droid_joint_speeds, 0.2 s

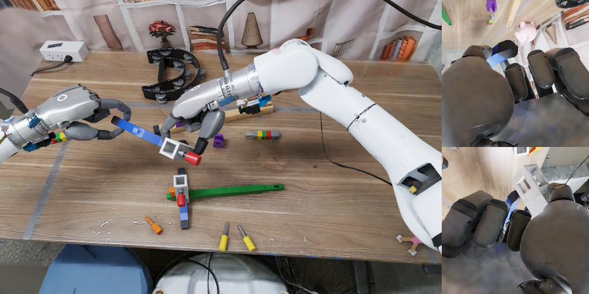R joints 2 -30 -59 -78 8 36 58, 438 86 246, -48 21 -85, -45 -89 4, 31, tips -38 -145 234, -37 -186 234, -9 -140 134, 11 -142 126, 27 -153 114. L joints 40 56 13 -67 25 -66 -1, 521 236 223, 14 -66 -74, 80 -36 47, 18, tips -37 155 225, -38 181 226, -13 148 138, 9 151 137, 24 157 119. Camera 111 -3 786, 53 2 -85, 3 -100 0

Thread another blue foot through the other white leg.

[0.00, 0.00, 0.00, 0.00, 0.00, 0.00, 0.00, 1.00, 0.000, 0.000, 0.000, 0.000, 0.000, 0.000, 0.000, 0.000, 0.000, 0.000, 0.000, 0.000, 0.000, 0.000, 0.000, 0.07, -0.04, -0.03, -0.07, 0.02, 0.04, 0.05, 1.00, 0.000, 0.000, 0.000, 0.000, 0.000, 0.000, 0.000, 0.000, 0.000, 0.000, 0.000, 0.000, 0.000, 0.000, 0.000]
